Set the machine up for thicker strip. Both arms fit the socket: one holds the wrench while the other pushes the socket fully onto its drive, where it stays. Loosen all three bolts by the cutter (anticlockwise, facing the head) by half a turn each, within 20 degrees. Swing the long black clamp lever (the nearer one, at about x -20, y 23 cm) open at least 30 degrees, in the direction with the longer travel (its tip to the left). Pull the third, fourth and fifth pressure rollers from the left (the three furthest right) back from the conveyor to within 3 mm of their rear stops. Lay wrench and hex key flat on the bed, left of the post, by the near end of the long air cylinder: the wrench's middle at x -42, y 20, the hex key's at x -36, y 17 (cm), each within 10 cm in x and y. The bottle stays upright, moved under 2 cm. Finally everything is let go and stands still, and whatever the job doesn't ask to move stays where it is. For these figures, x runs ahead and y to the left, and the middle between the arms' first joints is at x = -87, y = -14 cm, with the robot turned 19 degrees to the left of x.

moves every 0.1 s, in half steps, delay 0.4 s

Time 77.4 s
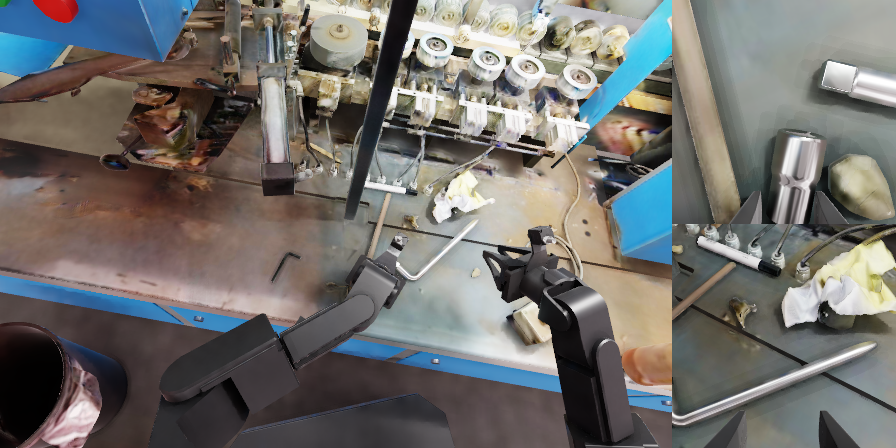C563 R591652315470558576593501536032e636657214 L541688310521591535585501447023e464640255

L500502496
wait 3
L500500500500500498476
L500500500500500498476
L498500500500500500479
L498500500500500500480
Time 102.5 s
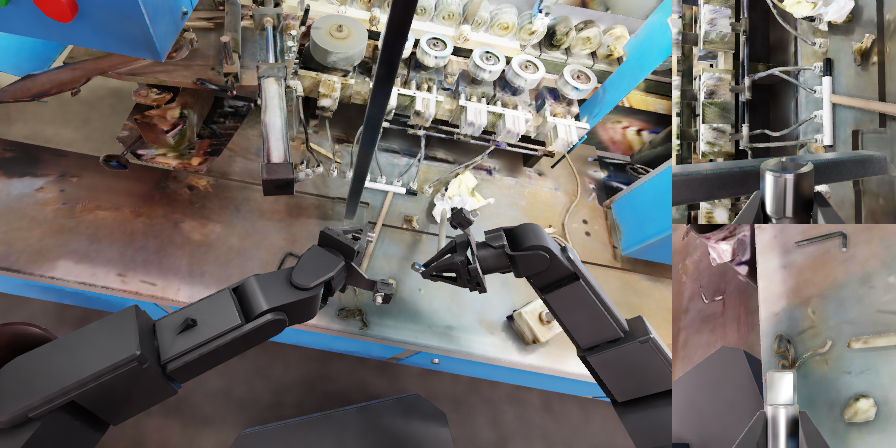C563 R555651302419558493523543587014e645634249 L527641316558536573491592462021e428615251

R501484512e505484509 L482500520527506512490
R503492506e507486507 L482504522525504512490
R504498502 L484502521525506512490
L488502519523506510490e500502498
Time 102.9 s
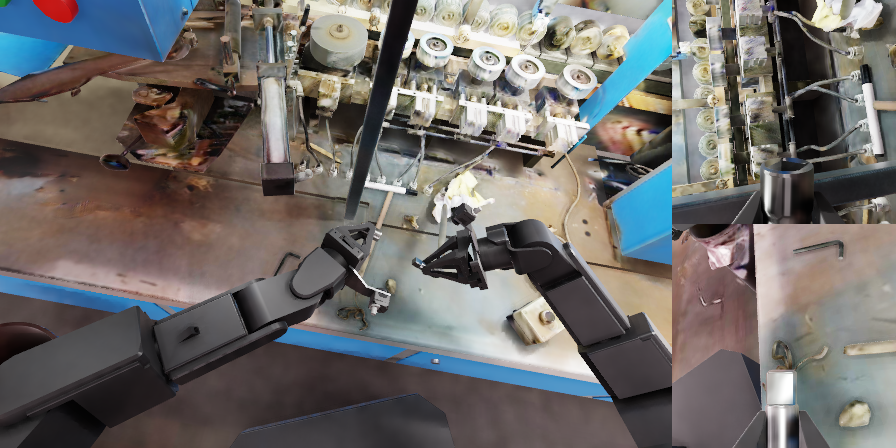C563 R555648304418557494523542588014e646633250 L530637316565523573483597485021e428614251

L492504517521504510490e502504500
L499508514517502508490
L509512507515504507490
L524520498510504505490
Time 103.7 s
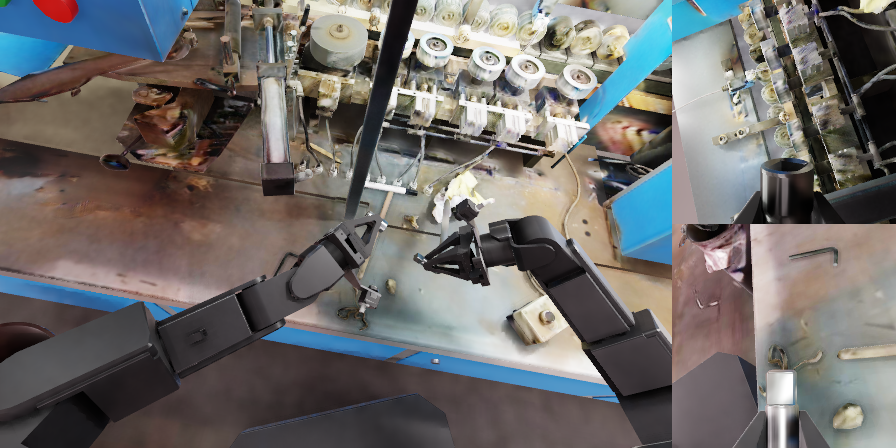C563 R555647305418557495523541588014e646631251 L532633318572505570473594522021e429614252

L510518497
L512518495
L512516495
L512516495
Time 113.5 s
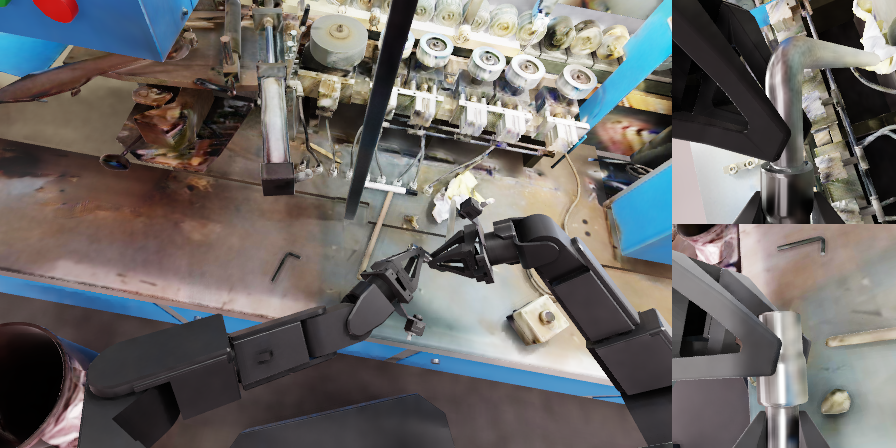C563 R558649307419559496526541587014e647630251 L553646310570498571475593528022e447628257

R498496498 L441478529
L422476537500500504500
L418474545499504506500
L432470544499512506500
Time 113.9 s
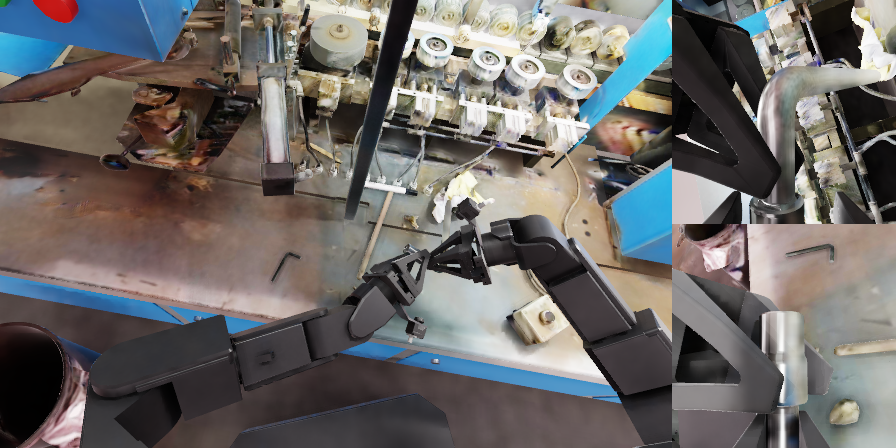C563 R556648306418557495524541588014e647631251 L554647309572498570475593528041e446628257

L440478543497518508500
L439484549495520510500
L437486551495520510500
L439488551495520512500
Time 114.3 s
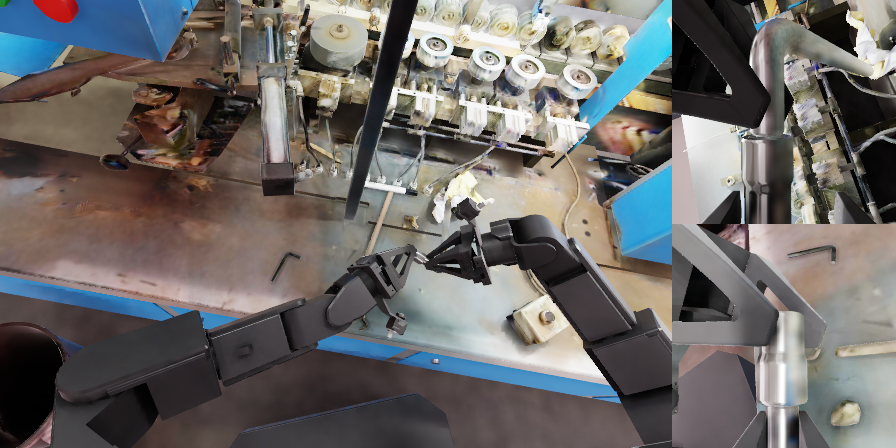C563 R556647305418557495524541588014e647631251 L547645311578502563476593528041e440623256

L441490549495520512500
L441486549497518510500
L446490545495514508500
L452492542497508508500
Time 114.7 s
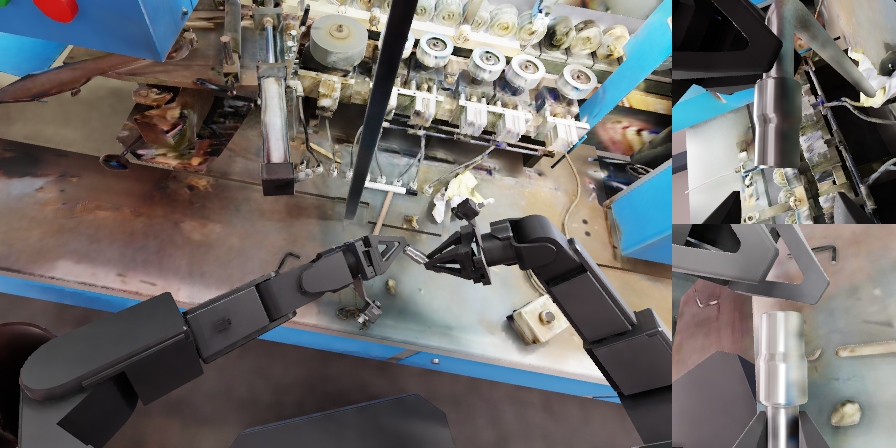C563 R556647305418557495524541588014e647631251 L543643313590508543478593529041e436615257

L465492533
L473488528500502502500
L476486520496510502500
L473486530498510504500
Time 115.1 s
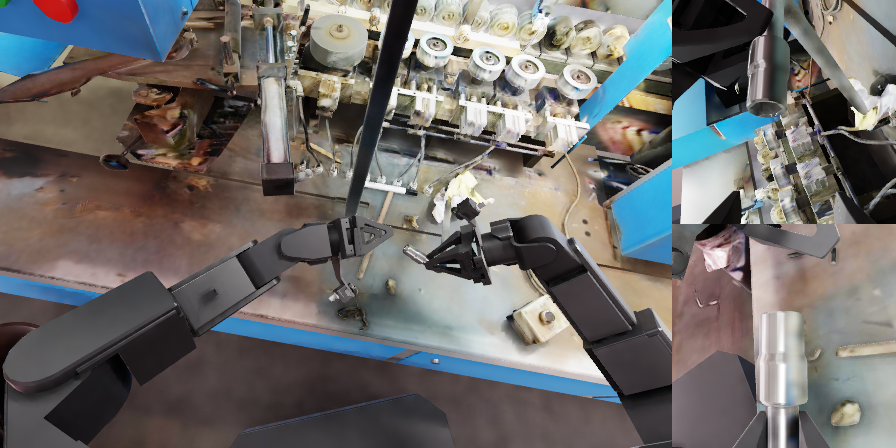C563 R556647305418557495524541588014e647631251 L537642317596515525478593529041e435610259

L473482532500510504500
L479486528
L484488525
L486488517
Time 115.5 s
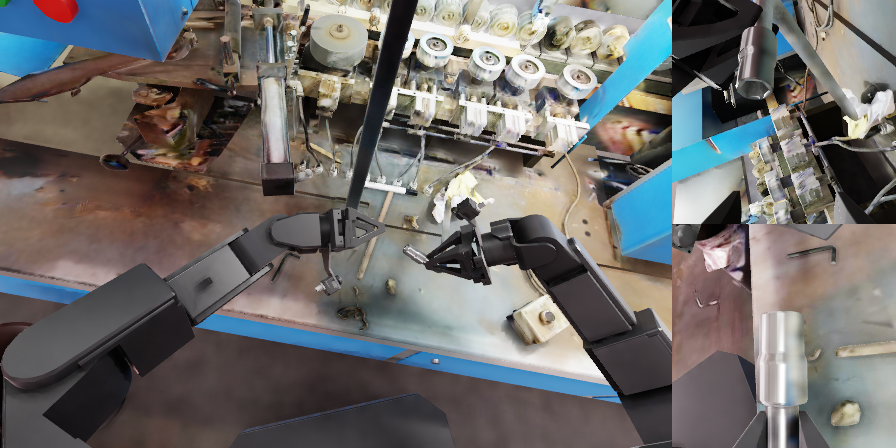C563 R556647305418557495524541588014e647631251 L534642318597519516477593528041e436608260

L489486513
L489486515
L491488511
L491492509
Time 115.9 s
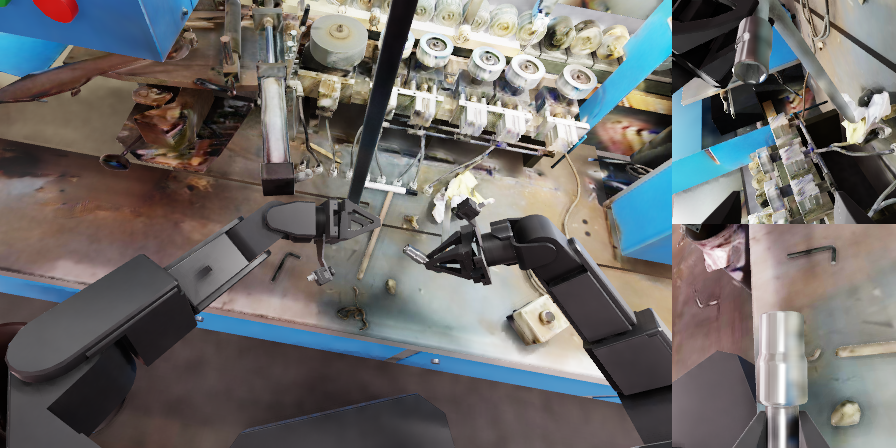C563 R556647305418557495524541588014e647631251 L532642320597520511477593529041e437606261

L491498505
L494498503
L496498502
L496498502
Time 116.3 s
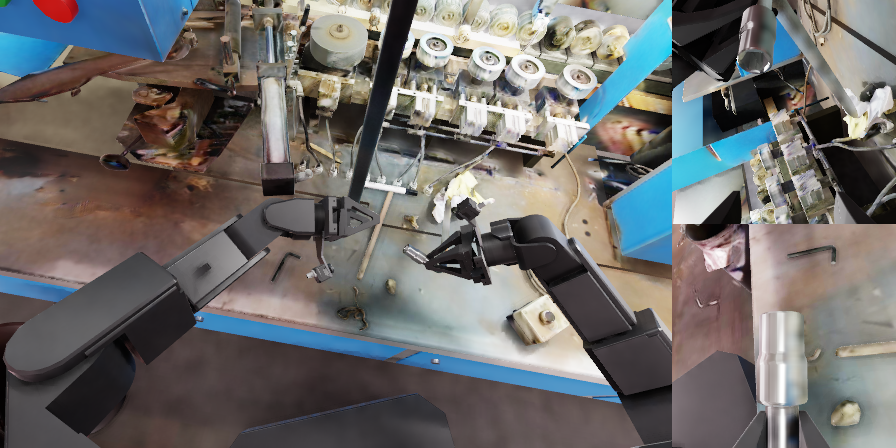C563 R556647305418557495524541588014e647631251 L532641321597520512477593529041e437606261

L496500502
L496500500
L496502500
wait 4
L470496497498488502496
L440490495498474502500
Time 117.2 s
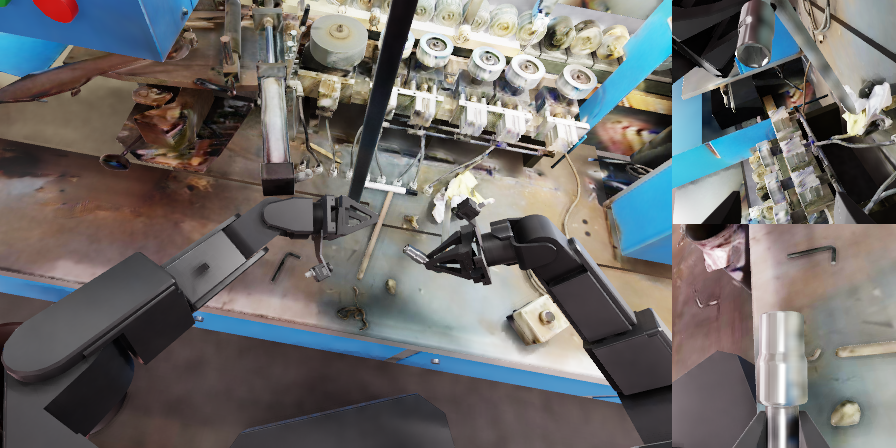C563 R556647305418557495524541588014e647631251 L531641322597520513477593529041e436605260

L443486487500482502500
L468484479500490502500
L492482479500490500500
R498502504511498493490 L493480469502492498500
R497502510522496484490 L482484476500490500500
R493498509526496480490 L490486477500492502500
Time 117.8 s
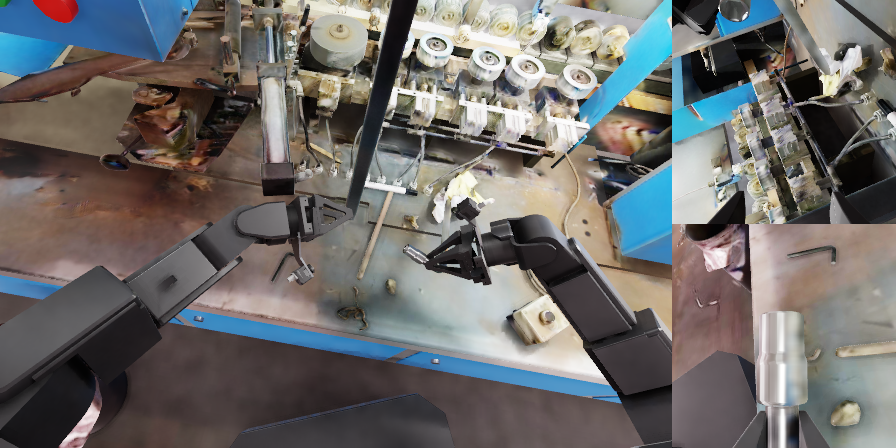C563 R556647305418557495524541588014e647630251 L519641324593523529470593523038e427603255

R489498507526494480490 L498482476500494500500
R488502501524492480490 L500482474500494498500
R488504503524492480490 L498486476500494500500
R488502503524492480490 L500486476500494500500
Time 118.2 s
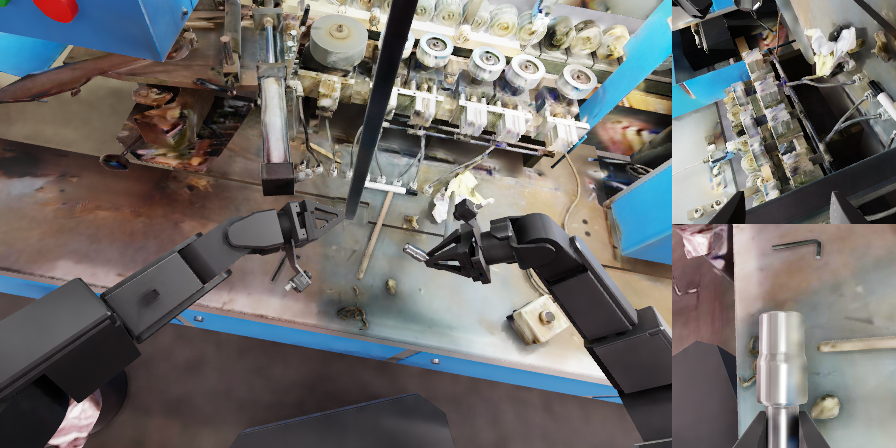C563 R557647307423564501526530592014e646630252 L516638321590523538468593520038e422601251

R488502503524494480490 L502484476500494500500
R488502503526494480490e497486516 L502484476500496500500
R488502501524492480490e497484516 L500484476500496498500
R492502501524492478490 L502484478500494498500
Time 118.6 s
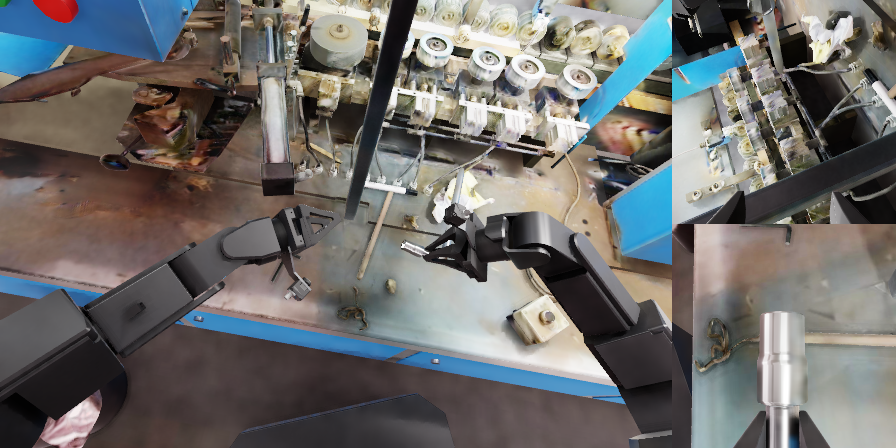C563 R556647310434574512526508596014e645628255 L513636318587524544466592517038e419600247

R495502508526494480490 L502486476500494500500
R491504505524494480490 L504482476500496500500
R490504503524494480490 L504480476500496498500
R486502503524492480490 L504480478502496498500
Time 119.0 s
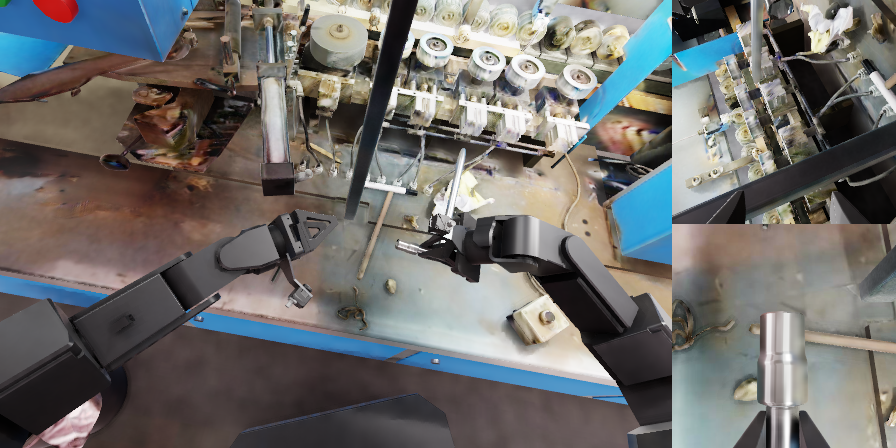C563 R555647311444580523521486597014e644627258 L512635316583524550465592515038e416598245

R488504503524492480490e490488517 L504482478500496500500
R488502505524494480490e492486519 L504482480500496500500
R492502503524494478490 L504478480502496498500e489502487
R491502505524494478490 L502480478502494498500
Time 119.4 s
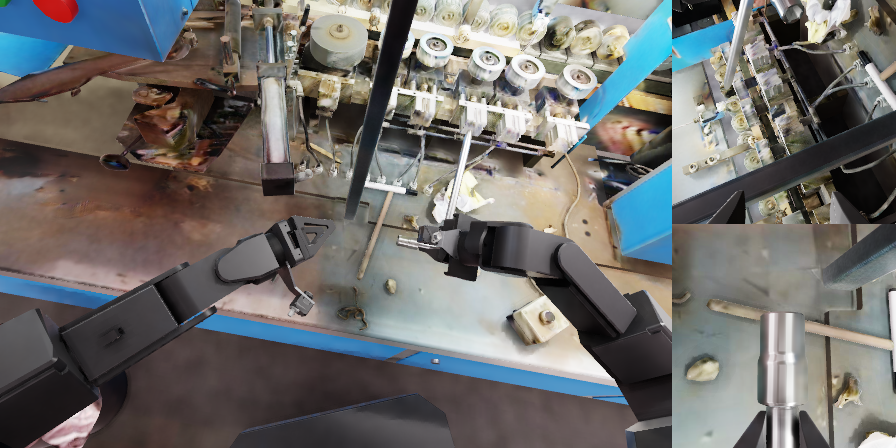C563 R555647314456582537515466593014e643626260 L511633313580525554463592512038e414597242

R490504505524494480490 L502482478500494498500
R486504503524494480490 L504492472498496500500
R488504501524494480490 L506488476500496500500
R488504503524494480490 L504486476500496498500
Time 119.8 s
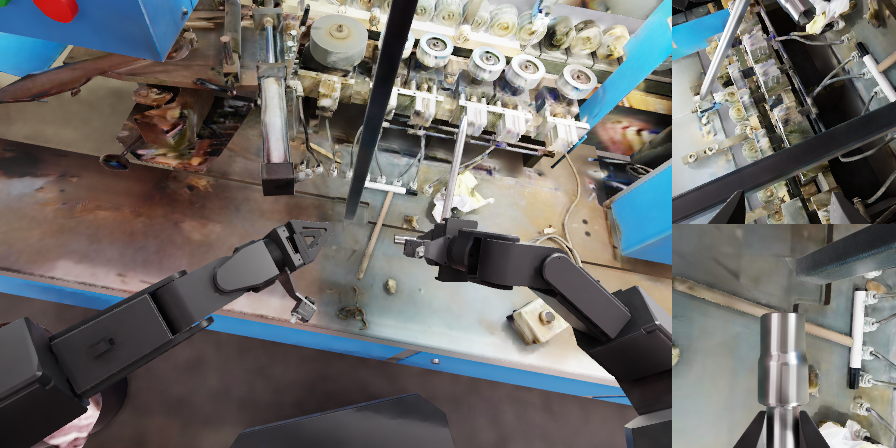C563 R554647316467579551505448585014e641624263 L510630311577525559462592511038e412596240

R488502505524494480490e486494517 L504484476500496498500
R488504505524494480490e486492517 L502486478500494500500
R490502505524494478490 L504484476500496500500
R490504503524494480490 L506484476500496498500
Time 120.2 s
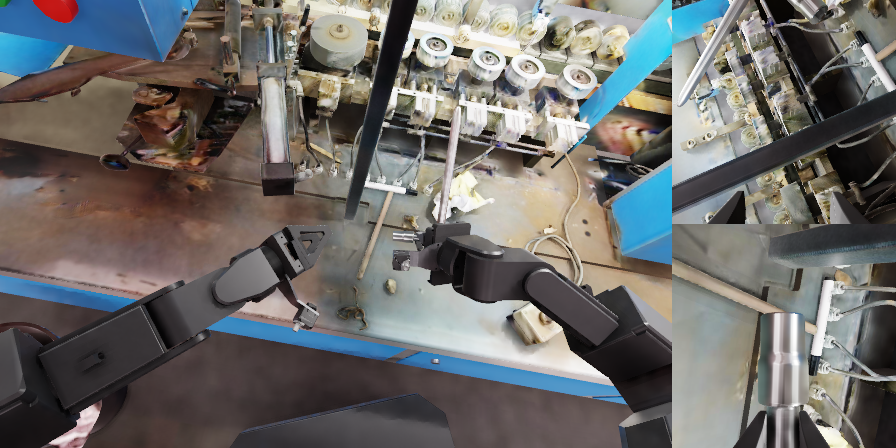C563 R554647318477573564493433574014e639625265 L509629308573526563461592508038e410595238

R486504503524492480490 L502482478500494498500
R488506503524494480490 L502484478500496498500
R488504505524494480490 L504482478502496500500
R486506503522494480490 L502482480502494500500
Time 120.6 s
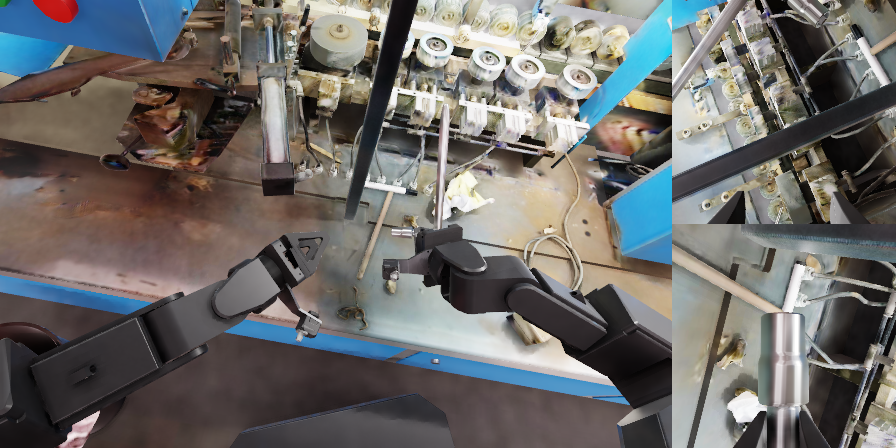C563 R553647321485563576479423560014e637624267 L508628305569527567460592504038e409595236

R488504505524494480490 L506480478502496498500
R488504505524494480490 L504480478500496498500
R490506505524494480490 L502482478500496500500
R487506507524494480490 L502480480502496500500
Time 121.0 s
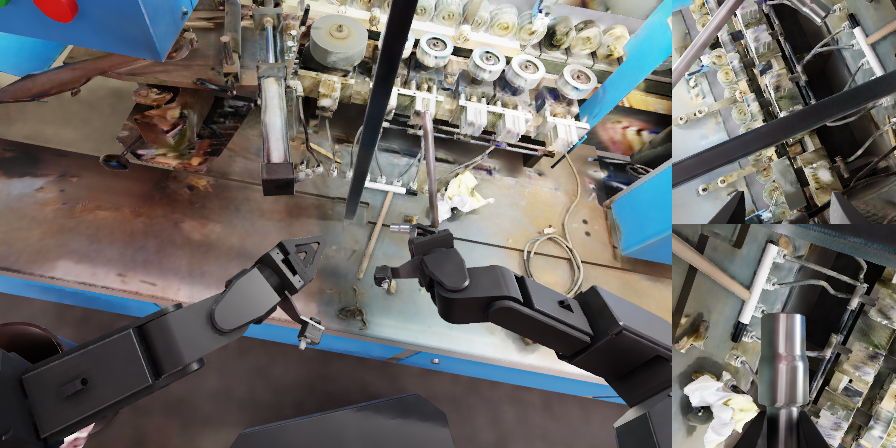C563 R553647323491550586465417544014e634625269 L506626303564527571460592501038e408594235

R491508507524496478490e484514505 L502480480502494500500
R493510511524496478490e484514503 L504482480502494500500
R493518509520498480490 L506480478502496498500
R499530506518498476490 L506482478502496498500
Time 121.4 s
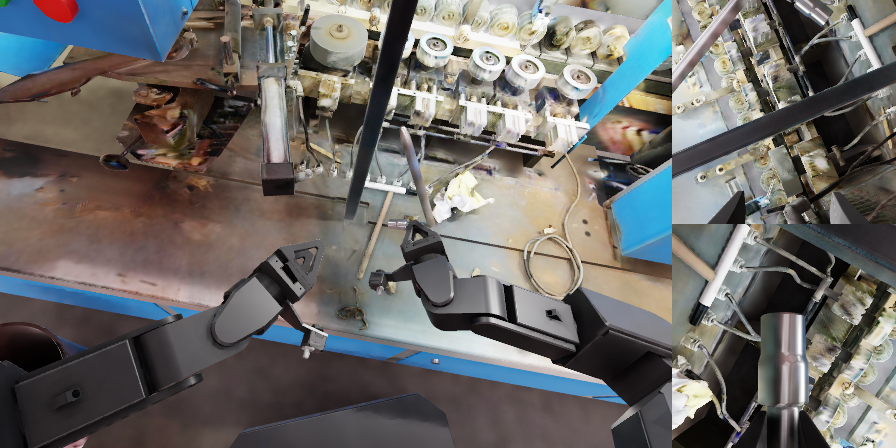C563 R551646324493534594452417526014e632625271 L506624300560528575460591499038e407594234

R497526508520498476490 L504484480502496500500
R497516514524498478490 L506484480500496500500
R496510518526498478490 L506482482502496500500
R497512516524498476490 L509482485502498498500
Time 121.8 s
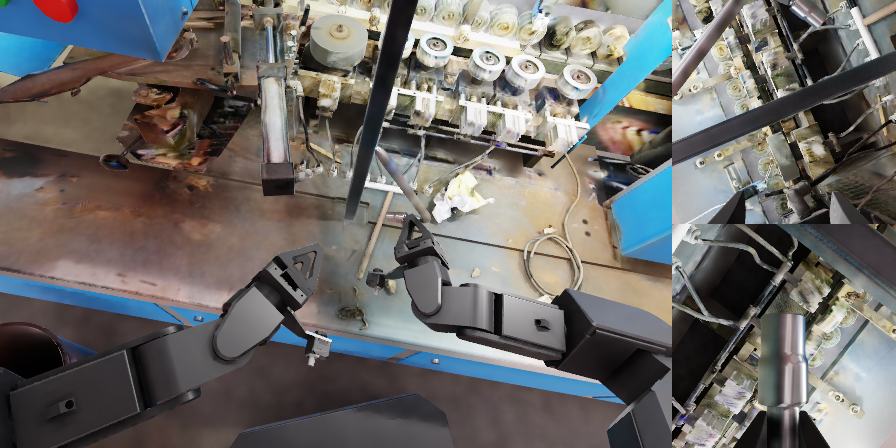C563 R550644326493516598439421508014e630625272 L505622298555528578459591496038e407593233

R497514514524498476490e488508505 L511486485500498498500
R495512514524498478490e488508503 L513486487502496500500
R497518512522498480490 L517484485502498500500
R497526508522498476490 L529484487502502498500
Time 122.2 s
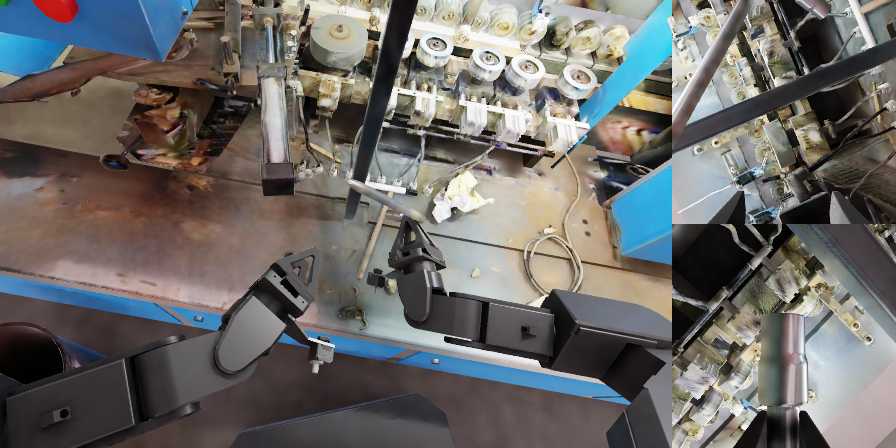C563 R549645327491499600428431493014e628625274 L504621296551528581459591494038e407593233

R499518512524498474490 L535486489502502498500
R499508514515500485490 L542494498
R501508510505502494490 L548494502
R500508504 L540496504
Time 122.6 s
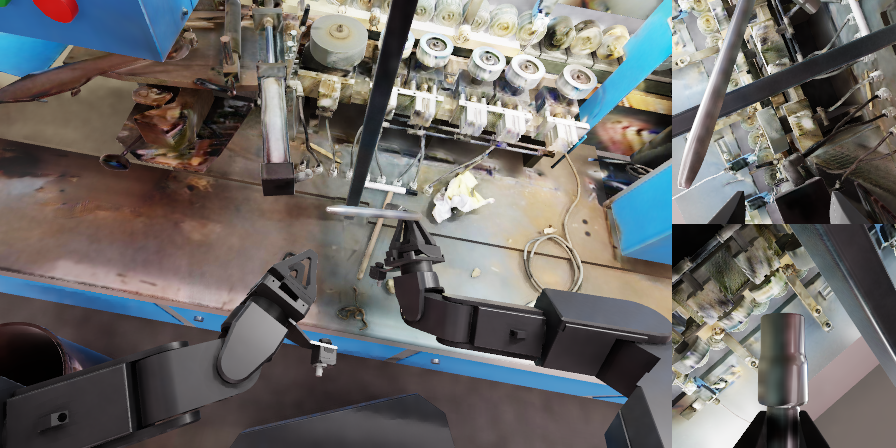C563 R548644329487483598419445479014e626624275 L503620295545529584459591491038e407592234

R500508502e499514494 L532500507e524518526
R500508502e499514492 L525504510e520518524
R500510500 L527500512
R500522496 L525506508
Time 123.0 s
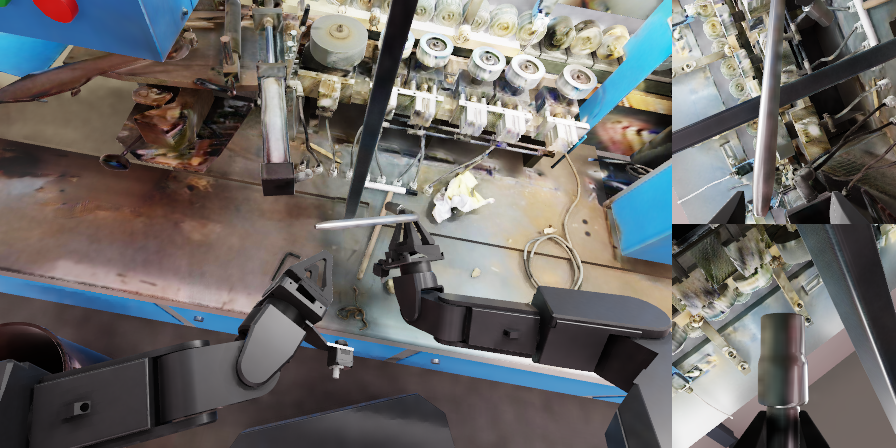C563 R548645330484476596415454474014e625624276 L508619294546529584459591491038e411594239

R500520496 L523506508
R502510498 L523508508
L524508506
L518508504
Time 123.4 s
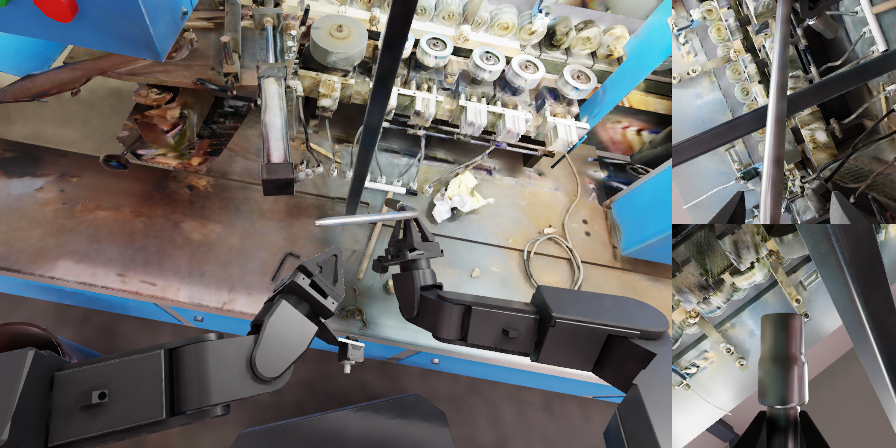C563 R547644331485475595415454474014e624624276 L512618296546528584459591493038e413595242

L512506501
L510506499
L510506501
L510504499
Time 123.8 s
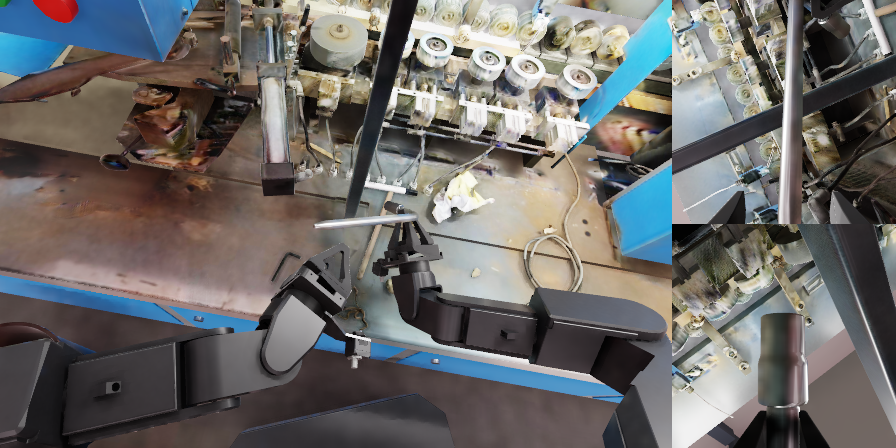C563 R548646331485476596415454475014e624625276 L514619297546527584459591493038e415596244

L510502499
L506500501
hold
hold
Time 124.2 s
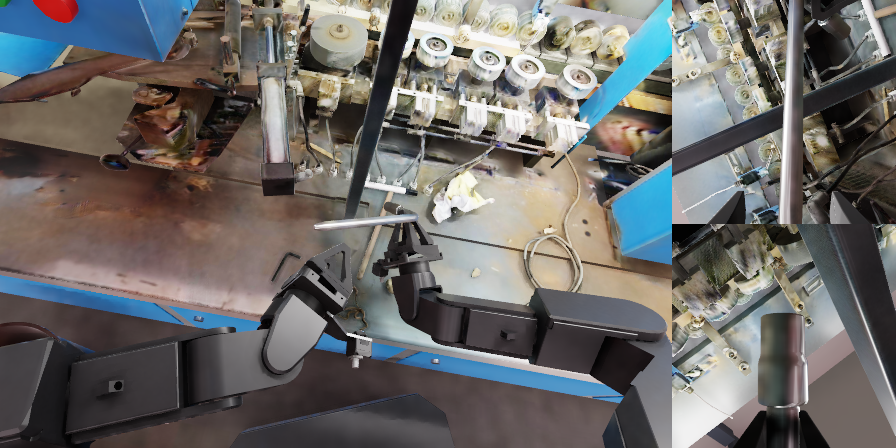C563 R548646331484476596415454474014e624625275 L514619297546528584459591492038e416596245

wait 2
L515510511500494498500
L530522525498490498500
L542528530496492498500
L535522533498492498500
L521520536
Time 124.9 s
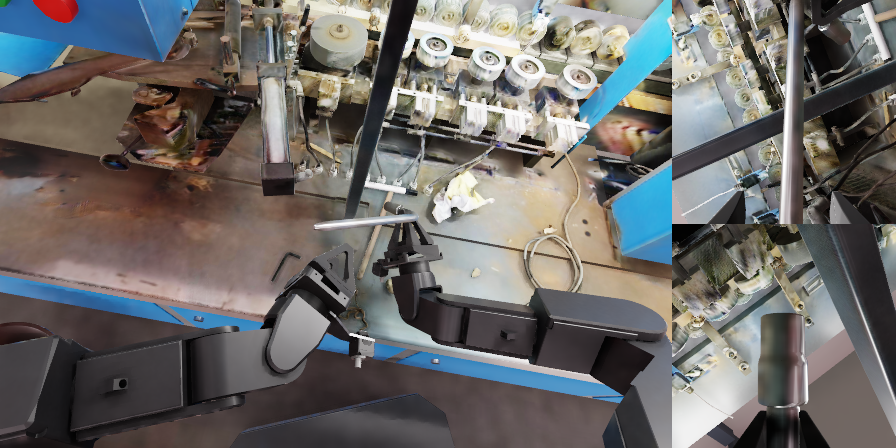C563 R548646331484476596415454474014e624625275 L515620298546528585459591492038e417597246

L517518536
L504510524
L504508522
L508508521
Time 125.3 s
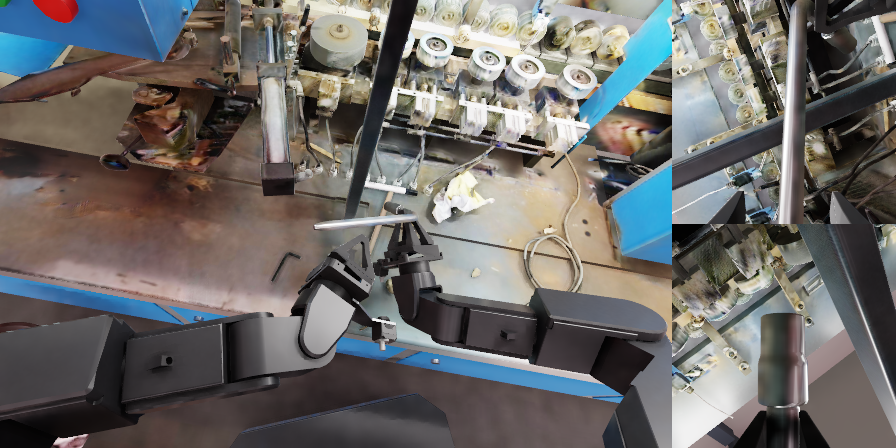C563 R548646331484476596415454474014e624625275 L522623303542528587462592489038e425602253

L510508523
L507506515
L503504512
L505504512
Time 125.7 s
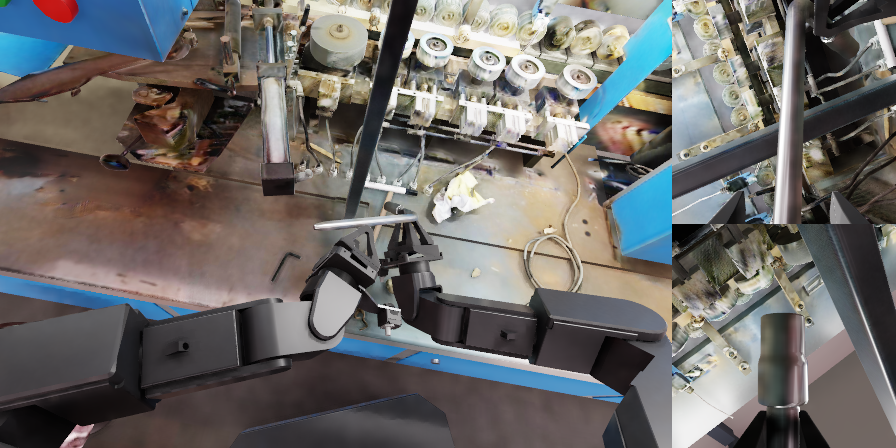C563 R548646331484476596415454474014e624625275 L524625308541528587462592488038e427603255

L507506515
L507506513
L505506512
L503504510
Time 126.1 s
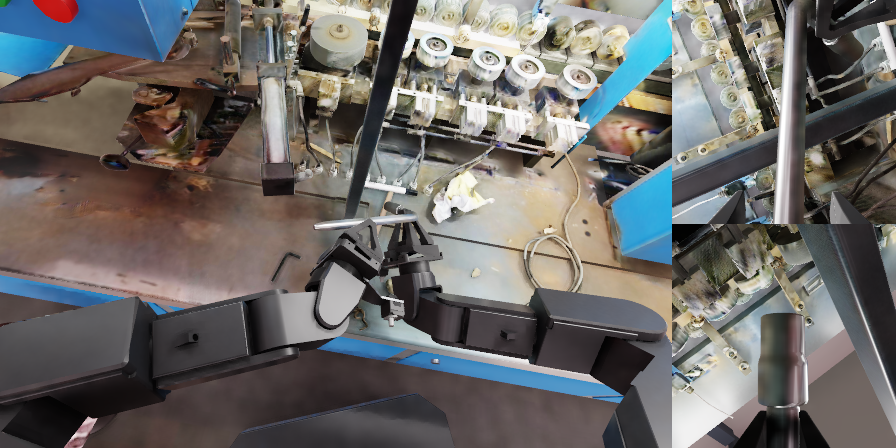C563 R548646331484476596415454474014e624625275 L525626311541528587462592488038e429603256

L501502506
hold
hold
hold
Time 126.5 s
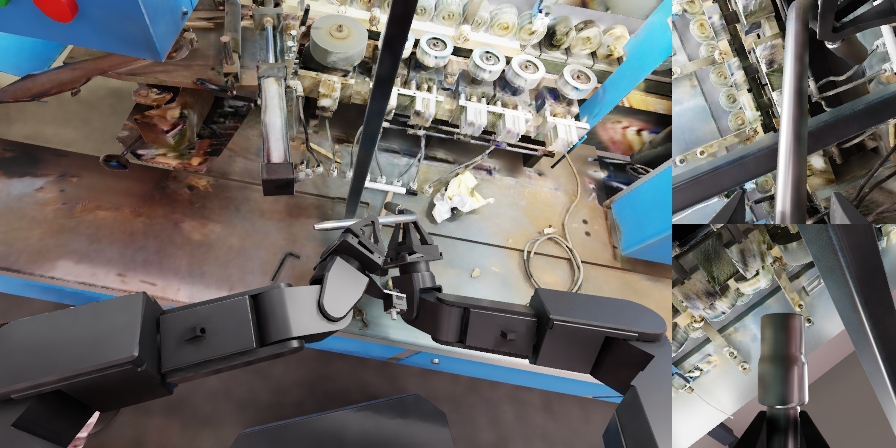C563 R548646331484476596415454474014e624625275 L526627313541528587462592488038e431603257

hold
hold
hold
L500498500500500500462
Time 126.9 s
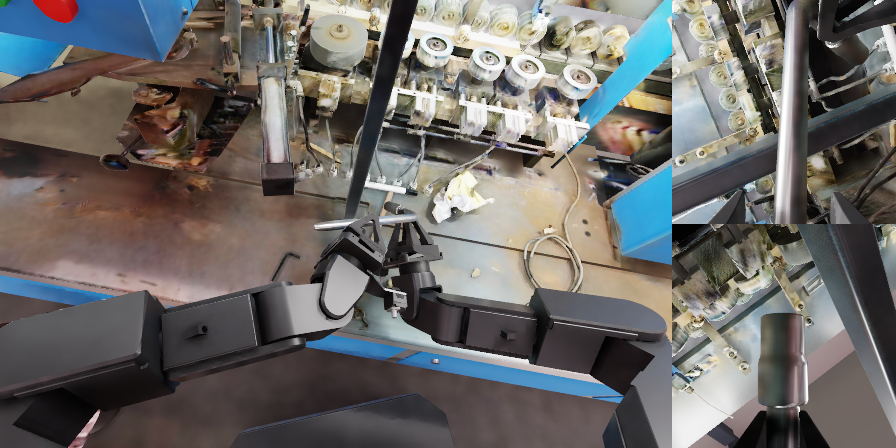C563 R548646331484476596415454474014e624625275 L527627314541528587462592488038e431603258

L500500500500500500462
L500500500500500500477
L500496502500500498486
L500496502500500498487
L500498500500500498487
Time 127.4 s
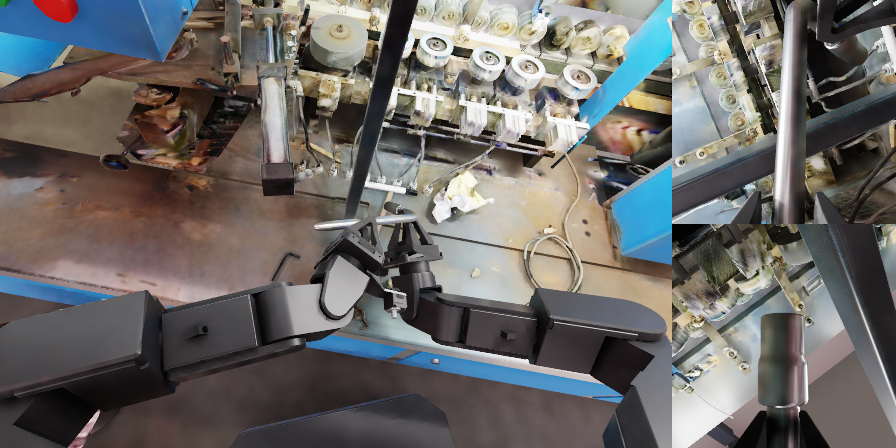C563 R548646331485476596415454475014e624625275 L527628314541528587461592488019e431603258

hold
hold
hold
hold
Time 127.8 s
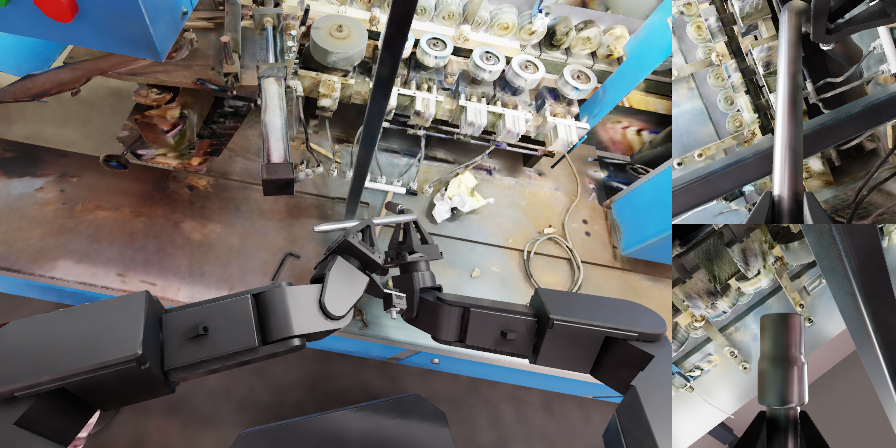C563 R548646331485476596415454475014e624625275 L527628314541529587461591488014e431604258

R498500498500498500521
R498502498500498500521
R499504494500500500524
R501506492498500498508 L496496502
R503512472 L496494504
R504516454 L498494504
R501520446 L498494502
R506522452e515530471 L498492502
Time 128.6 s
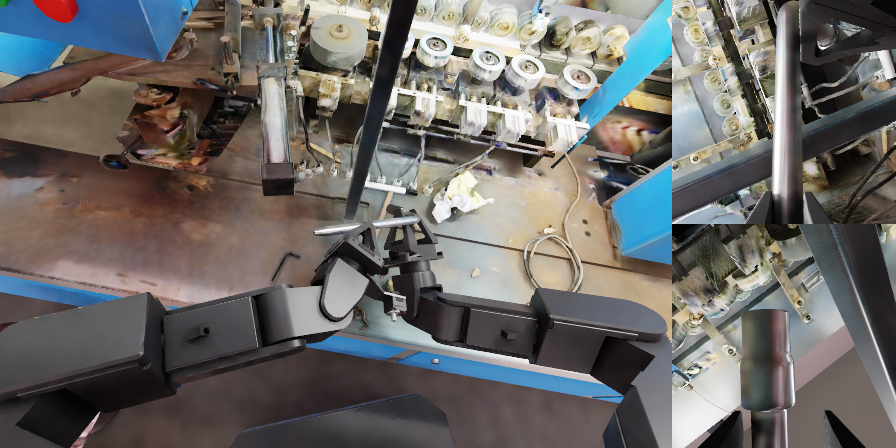C563 R548645331485474595415454474037e625625275 L527630313541529586462592487013e431604257

R507520463e515528471 L498494502
R507522468 L498494502
R504512476
R506506478
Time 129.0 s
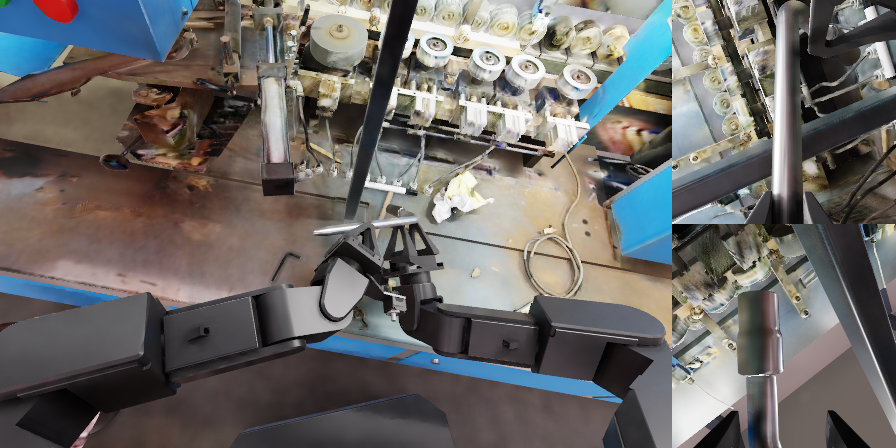C563 R548646325485473595415454473038e625627273 L527630313541530586462591487013e431604257

R506510476
R506512476
R506512478e510522477
R506510482e508518479
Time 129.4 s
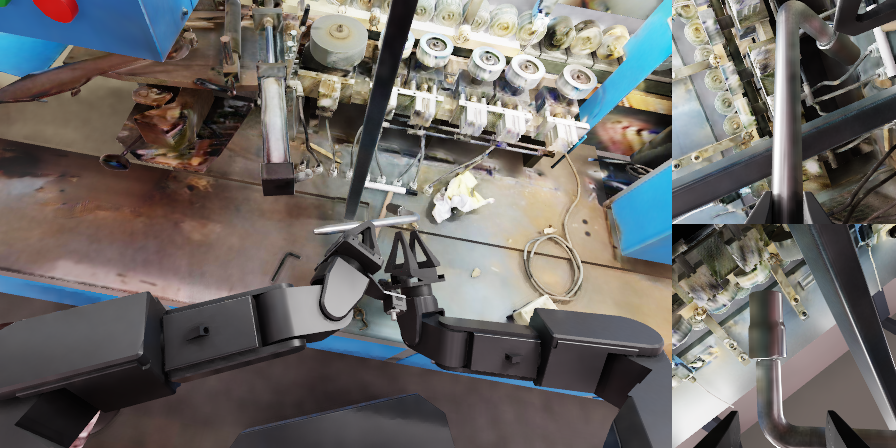C563 R548648320484474595415454473038e627631270 L527629313541529586462591487013e431604258

R507514487
R503508494
R503508494
R503508494
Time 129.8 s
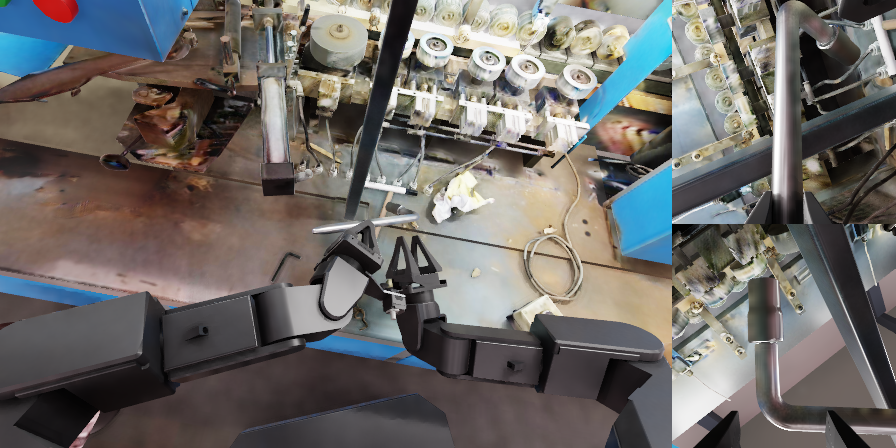C563 R549648318484473595415454473038e627632268 L527629313541529586462592487013e431604257

R501506494
R500506496
R500506496
R500506498
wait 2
